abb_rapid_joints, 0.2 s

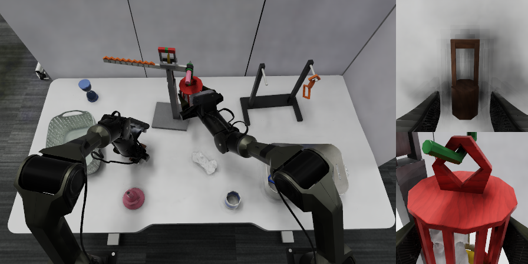R joints 36 126 -75 13 -37 -11, 503 31 163, 86 48 -16, 48 -87 1, 70. L joints -12 112 -64 0 45 19, 337 230 25, 0 0 -100, -48 -88 0, 47. Camera -1 11 857, 46 0 -89, -1 -100 0
T_ROB_R: MoveAbsJ [36.0,126.1,-75.5,12.8,-36.6,-11.4], vmax, fine, tool0;
T_ROB_R: g_MoveTo 69.6;
T_ROB_L: MoveAbsJ [-11.8,112.2,-64.3,-0.4,45.3,19.4], vmax, fine, tool0;
T_ROB_L: g_MoveTo 46.8;

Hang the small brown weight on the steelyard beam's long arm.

T_ROB_R: g_MoveTo 29.6;
T_ROB_L: MoveAbsJ [-11.7,113.3,-63.7,-1.0,43.2,19.6], vmax, fine, tool0;
T_ROB_L: g_MoveTo 48.0;
